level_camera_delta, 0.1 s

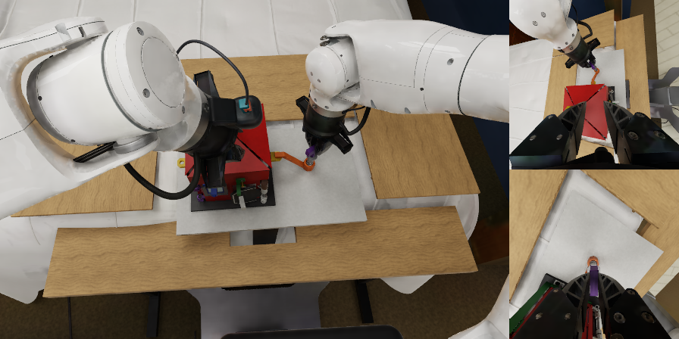R 130 610 352, -1 100 0, 57 0 -82, 11. L -28 417 253, 35 87 34, 12 32 -94, 27. Camera 735, 0 90 44, 100 0 0

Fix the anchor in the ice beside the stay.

R500507500500500500489 L500500500
